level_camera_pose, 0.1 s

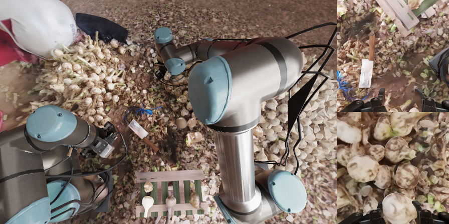R -30 810 513, 0 100 0, -75 0 -66, 50. L -253 617 90, 0 100 0, -59 0 -81, 53. Camera 893, -2 94 33, 100 2 0
R492703378500600500425500434050 L437654272500600500441500419053

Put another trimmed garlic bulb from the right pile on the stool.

R486698368500600500422500438010 L437654272500600500442500419053
